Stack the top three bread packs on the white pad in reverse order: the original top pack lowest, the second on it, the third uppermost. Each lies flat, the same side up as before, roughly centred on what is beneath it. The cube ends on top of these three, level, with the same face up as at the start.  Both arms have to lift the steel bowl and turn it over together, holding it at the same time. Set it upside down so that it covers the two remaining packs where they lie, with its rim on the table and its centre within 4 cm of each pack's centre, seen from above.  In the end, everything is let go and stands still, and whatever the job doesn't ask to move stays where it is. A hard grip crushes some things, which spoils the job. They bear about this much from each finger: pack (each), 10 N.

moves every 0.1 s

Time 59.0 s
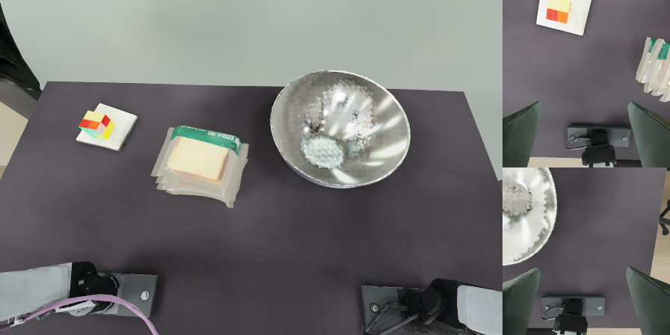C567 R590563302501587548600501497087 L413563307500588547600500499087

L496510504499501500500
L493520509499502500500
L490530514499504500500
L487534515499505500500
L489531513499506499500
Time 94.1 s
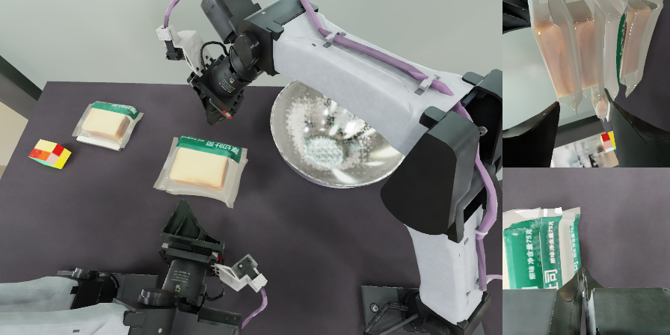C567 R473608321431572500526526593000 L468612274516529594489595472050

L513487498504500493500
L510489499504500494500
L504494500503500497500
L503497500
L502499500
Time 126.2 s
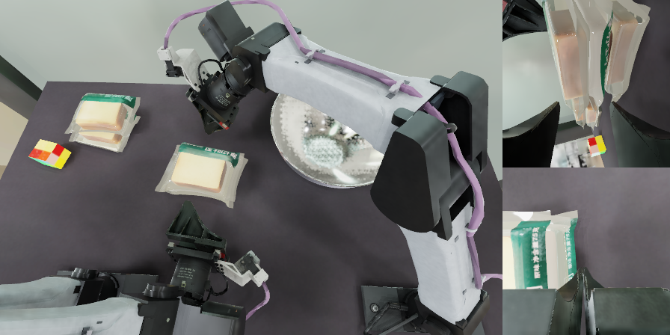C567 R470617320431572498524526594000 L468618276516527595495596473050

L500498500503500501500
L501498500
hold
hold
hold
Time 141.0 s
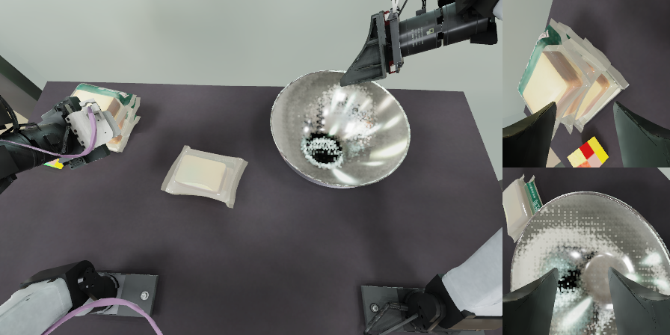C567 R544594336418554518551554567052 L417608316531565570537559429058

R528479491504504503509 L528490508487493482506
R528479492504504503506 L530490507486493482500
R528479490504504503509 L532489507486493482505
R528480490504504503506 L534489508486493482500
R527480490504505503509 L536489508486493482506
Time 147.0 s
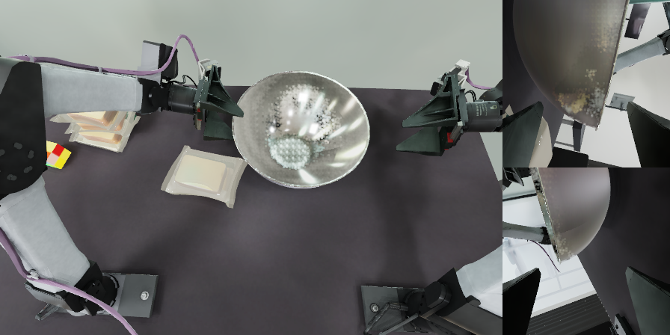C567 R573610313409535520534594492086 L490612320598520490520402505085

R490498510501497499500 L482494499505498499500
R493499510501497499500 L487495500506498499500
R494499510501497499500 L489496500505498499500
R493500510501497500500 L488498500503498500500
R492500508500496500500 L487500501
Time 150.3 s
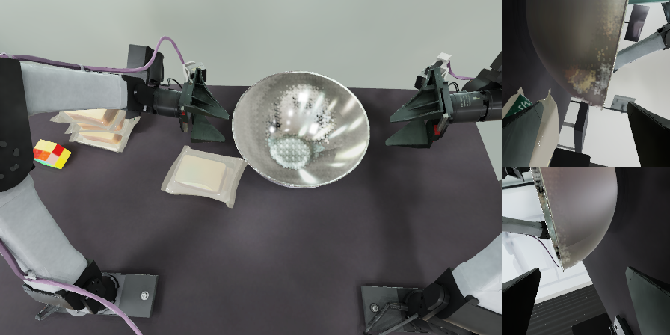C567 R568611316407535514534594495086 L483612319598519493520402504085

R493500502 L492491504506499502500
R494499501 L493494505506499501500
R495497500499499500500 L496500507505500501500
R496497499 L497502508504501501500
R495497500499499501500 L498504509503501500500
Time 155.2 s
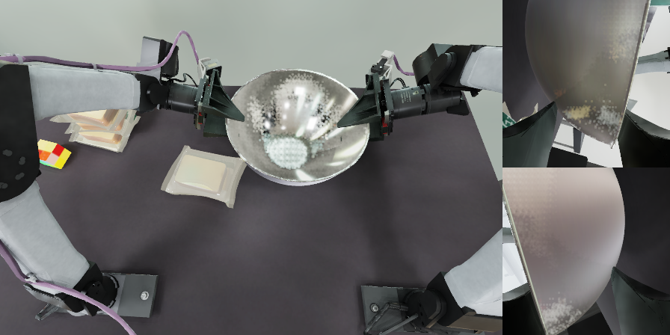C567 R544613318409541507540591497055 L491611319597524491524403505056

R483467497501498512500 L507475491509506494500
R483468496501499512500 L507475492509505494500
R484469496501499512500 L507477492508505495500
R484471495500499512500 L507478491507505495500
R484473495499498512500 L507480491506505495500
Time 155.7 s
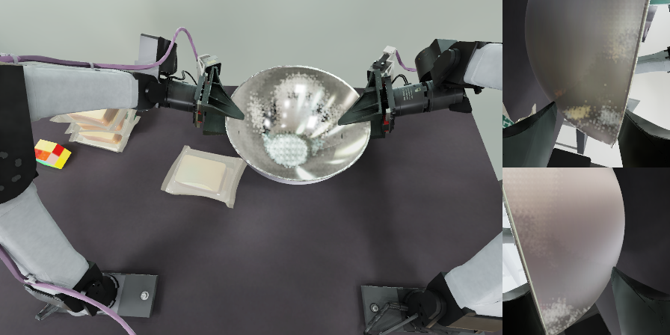C567 R544612319409541508541591499055 L491609320597523492524403503056

R484474495498498512500 L507481491506505495500
R484474495499498512500 L507481490506505495500
R484475495499499512500 L507481491506505495500
R484475495499499513500 L507481491506505496500
R483475494499498513500 L507482490506505496500
R480468494501497512500 L504475490509506495504
R477462494504497512500 L500469490511506495500
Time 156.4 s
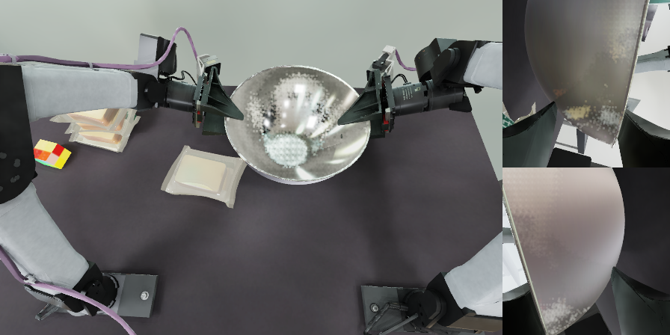C567 R543611319409541508541591499055 L491609319597524491524403502056

R472452495512495512500 L496460491519507494500
R469444496518494512500 L494454494525508493500
R469445494521492511500 L493454493529508492500
R470449491522491510500 L494458492530509492500
R470455489522490510500 L495464490530509492500
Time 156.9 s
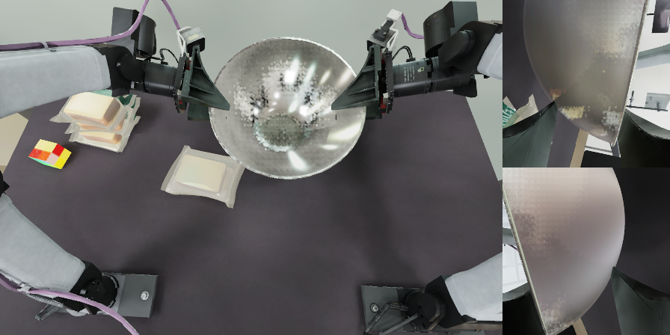C567 R537599322410540515543587524055 L485598320597525495523406476056

R471458488523489510500 L495466491531509492500
R471460486523488509500 L496467490530508492500
R472462484523487509500 L496468491530508492500
R472464482523486508500 L496469490530508492500
R472468480523486508500 L496471489530509492500
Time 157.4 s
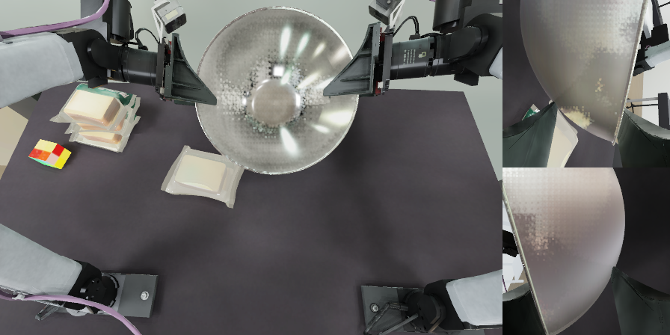C567 R532590326410537525544572553055 L480592322597525502522420444056

R471471479524485507500 L496473487531509492500
R471473477523484506500 L497475486531509492500
R472475476523483505500 L497476484531509492500
R472478475524483505500 L497477484532509493500
R472481474525482505500 L497478484532509493500
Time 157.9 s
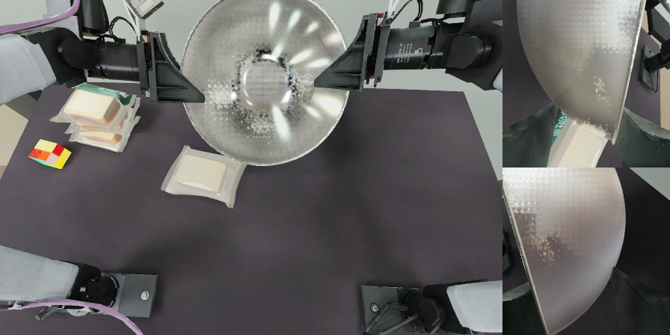C567 R527583328410531532544548576055 L475588323596524510523444421056

R472483473525482504500 L497479483532509493500
R472485472524482503500 L497480482532510494500
R472487471524482502500 L497481481532510494500
R473489471525482502500 L497482481533510495500
R473490470526481501500 L498483480533510495500
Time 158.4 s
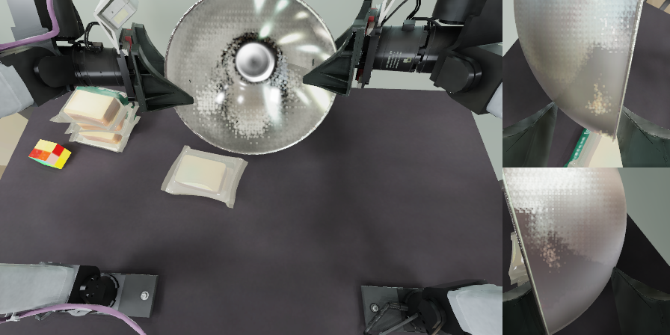C567 R521579328410523536541519589056 L469586324596521520525474407056

R473493469525481501500 L498484479533510496500
R474495470526482500500 L498485479533510496500
R473498469526482499500 L497486478533510497500
R473501468526482499500 L498488477533510498500
R473504468526482498500 L497490476533510499500
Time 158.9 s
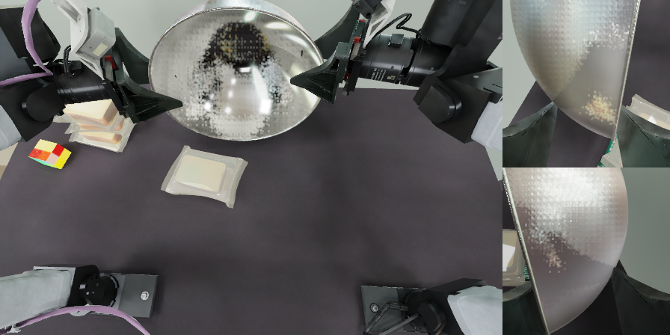C567 R515576326408513538536486592057 L464585323594515529528508404056

R474506468526482498500 L498492475533510500500
R474509467526483497500 L498494475534510501500
R474512467526483497500 L498496474534510502500
R474515467526484497500 L497499474534510503500
R474518467527484496500 L497502473534509504500
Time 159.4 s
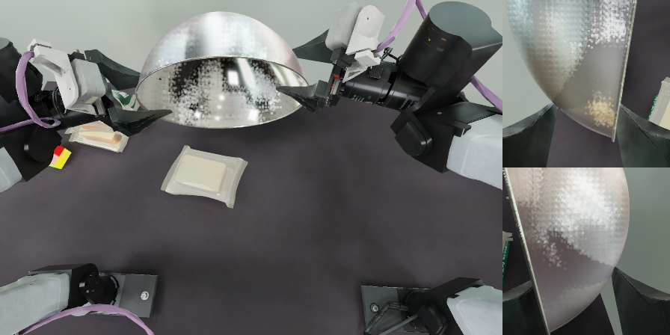C567 R509576323407502536531454584057 L458586320592508537531542414057

R473524467526485496500 L496507472533509504500
R472530469526485495504 L495512472532508505500
R473537471523486495500 L495518472528508506500
R475539473519488494500 L498520473523508506500
R478538475515489494500 L501519475520509506500
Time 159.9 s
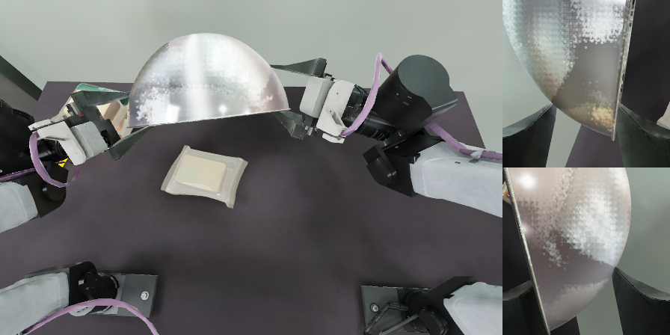C567 R502581318405492530526429566058 L451591317590500544532569435058

R484532478510490494500 L506514478514510505500
R486530479508491495500 L508512478512511505504
R486528478508491495500 L509510478512511505500
R486529479507491495504 L509512478511511505500
R486529479506491495500 L509512478510511505500
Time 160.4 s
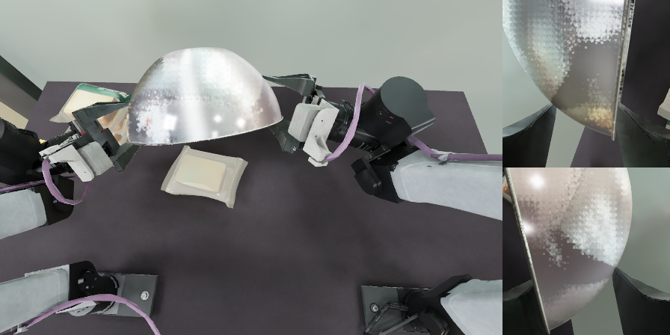C567 R499585317405490528525424559058 L448595316589498546532575442058

R487528480506491495500 L509511479510511505500
R487527479506491495500 L510511478510511505500
R487527479506491495500 L510511478510511505500
R488524480505492495500 L511509479509511505500
R490522480503492495500 L513507479507512505500
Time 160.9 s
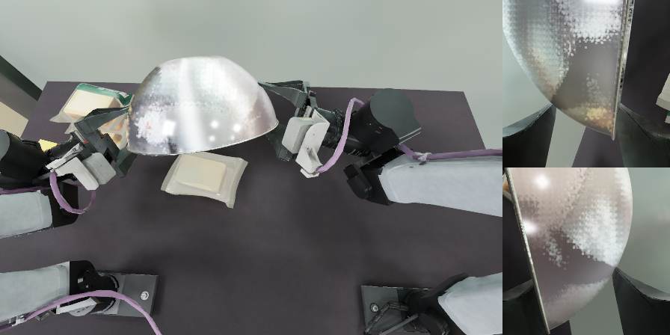C567 R498588317404489527525421556058 L446598315588497547531578446058

R491520480502492495500 L514504480507512505500
R491519481502492495500 L514503480507512505500
R491518481503492495500 L514501480507512504500
R491517481503492495500 L514500480507512504500
R491515482502492496500 L514500481507512504500
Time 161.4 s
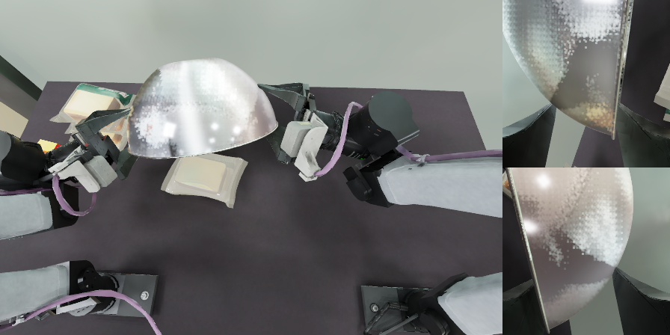C567 R498589316404489527524419554059 L446599314588498548531579447058

R491515483501492496500 L514500482506512504500
R491513484500492496500 L514499483505512503500
R491512484500492497500 L514498483505512503500
R491512484500492497500 L514498483505512503500
R491512484500492497500 L514498483505512503500
R490514483499492497508 L513500483504511503508
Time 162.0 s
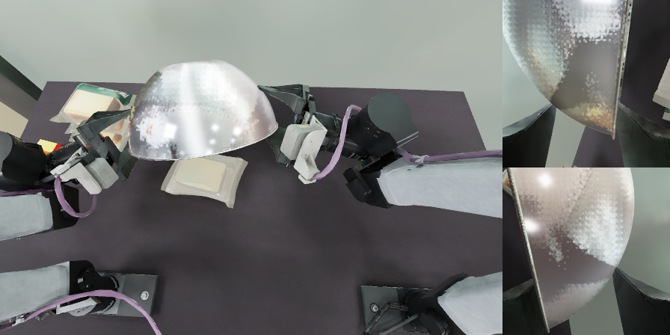C567 R498590316404490527524419553059 L446600314588498547530580447058

R489516483499492497500 L512502482504511504500
R487519482498493497500 L510504482503510505500
R485519481498494498500 L508504482504509506500
R484518481498494499500 L506502484506508506500
R483516481498495500500 L505500486507508506500
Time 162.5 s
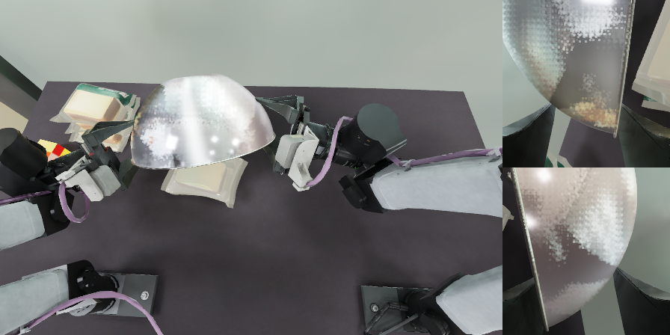C567 R496597314404493527522420557061 L445606311588506548526576441060

R483515482498495500500 L505500488508508506508
R483514483499496501500 L505497491509508506500
R484513485500496501500 L506497493511509505500
R486514486499496501500 L508498495511509504500
R488512488499496501500 L509498497510508502500
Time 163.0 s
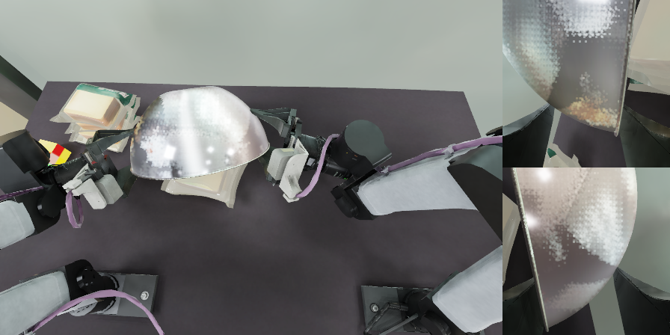C567 R494602312404492528523420555061 L442611309586513549521578441062

R491512491498497501500 L509500498507507500508
R493509494496498500500 L508499500504504498500
R496506497495500500500 L506499500502502497500
R498504499495500500508 L505500499497500496500
R500502501494501500500 L503501501495498495500
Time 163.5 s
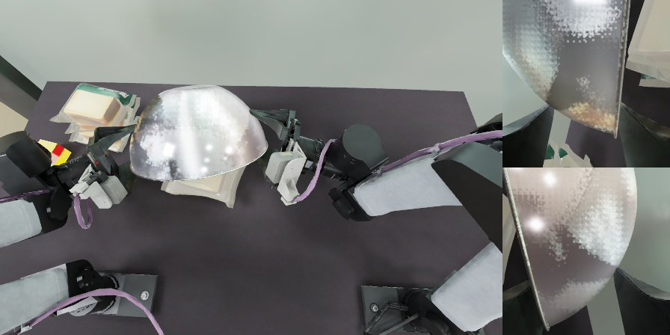C567 R494603312405491529524419553061 L442610311586510551520584449062

R503504496495496495500 L502503499497495495500
R506504491497492490500 L502506496496493495500
R508504485501488488508 L502510494495493496500
R509506481504486489500 L500510495496492499500
R507512477508487492508 L498515496496492504500
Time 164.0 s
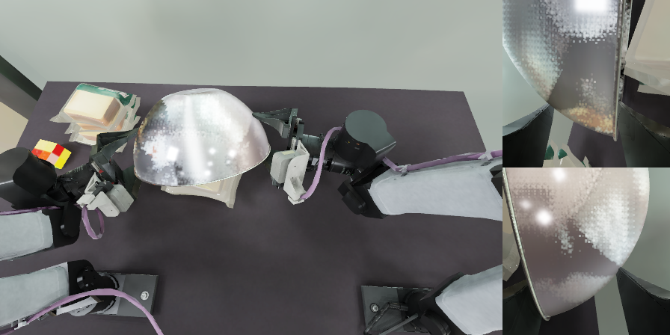C567 R496605310403504522510418557067 L444611308584507553523585452063

R505516474511488494500 L496518496496491507500
R505523471511490495508 L494519496498491511500
R505525471511491496500 L494520496499491513500
R505528473511492496500 L493521497499491516508
R504530474511493495508 L493523498498490517500
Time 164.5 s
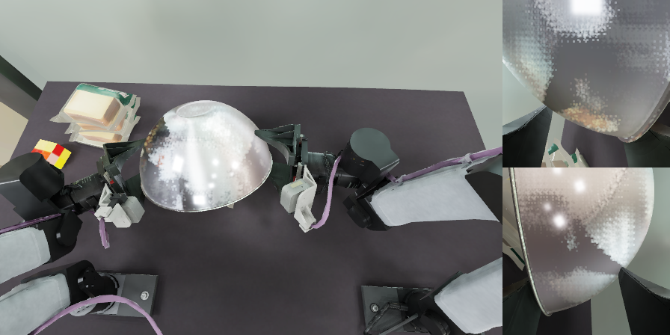C567 R498610302401504514502410543071 L445616305581518555513587452065

R504532476511493494500 L492524500498489520500
R504534478510494492500 L492525500497488522508
R503535479510494491508 L492528499494487524500
R503536478510494491500 L493530498492486523500
R503534479509494488508 L494527496489487520509
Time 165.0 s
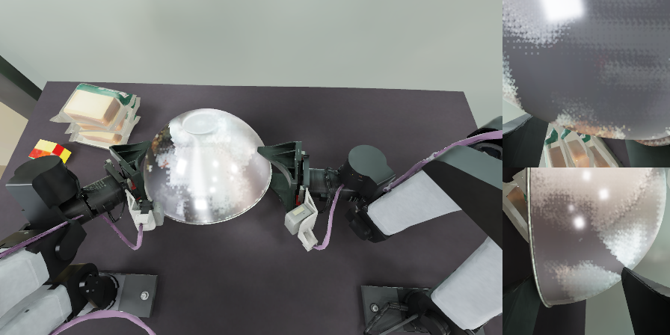C567 R500618298401508512495404528077 L443620305565538565488590459069

R502531480507494486500 L495526493486488517500
R502524481505495483508 L495521491484490514514
R503522482503496482500 L498518489481491510500
R503517484504498481508 L499512488484492509496
R504510492504501482500 L502498493490494509495
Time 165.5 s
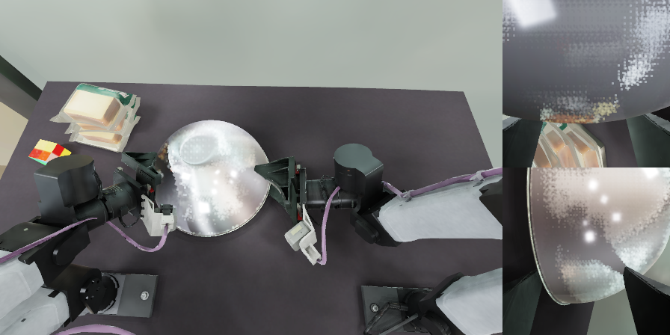C567 R501626290405531503471407521081 L442627301547564561470576443078

R505506501505506484500 L497497493494492509500
R504498513509509487508 L493502490495491509500
R504494520512510489500 L489503491496488507500
R504495522510510492500 L488505494496488504500
R505495522510510493509 L487507494496488504508
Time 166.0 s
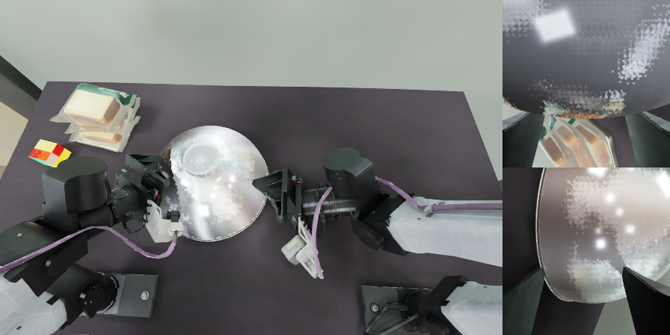C567 R502628285410544502457412518080 L443625298540568561462573444081

R505496522509511492509 L486509492495488505508
R505495522509511491505 L486509490495488506505
R505495522510511491500 L485510490495488506500
R505495522509511492500 L486511490495488506500
R505495522508510494500 L487511491494489504500
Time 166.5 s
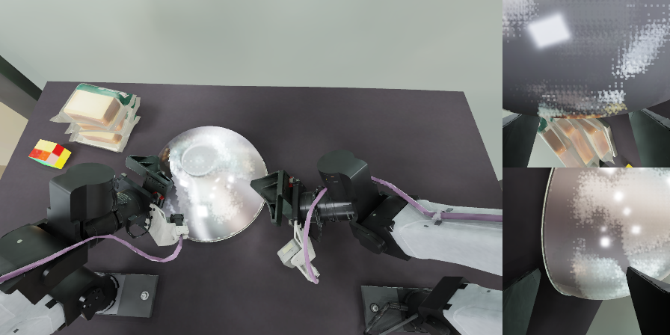C567 R502629285414551506450415515087 L443625296533570564459571443087

R505495522506510496500 L487511492494490502500
R505496522506509497500 L488511494494491501500
R505496522505509497500 L489511494494491501500
R506496522505509497500 L488512494494491501500
R506496521505509497500 L488512494494491501500
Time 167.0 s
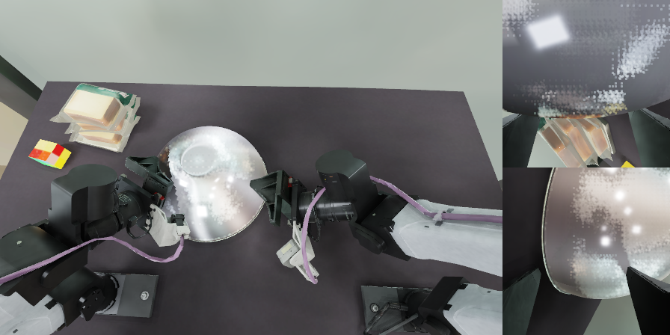C567 R501628286415552507449415514087 L442625296532570564460571442087

R506496521505509498500 L490511495495492501500
R506497518504509498500 L491509496496494501500
R506499513502507498500 L493507497497496501500
R505499510501505499500 L497503499
R503498506501503500500
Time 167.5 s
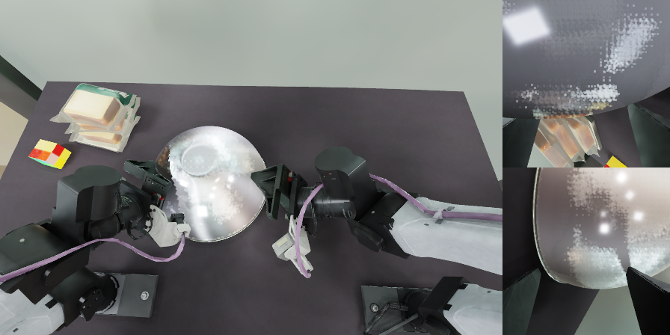C567 R502628290417554514448416513087 L440628294528574562463567436087

R502499502
hold
hold
hold
R502495500 L497499500500499499500
R504492499500500501500 L496497500499498498500
